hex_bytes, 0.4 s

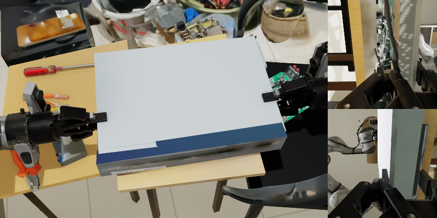R 214 845 519, -99 4 -15, 4 100 -1, 50. L -183 822 466, 99 2 13, 2 -100 -1, 28. Camera 884, -4 86 52, 100 4 0

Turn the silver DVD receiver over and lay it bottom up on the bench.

7FF80B8017FA7EF80CCF28067F7802800800800F17
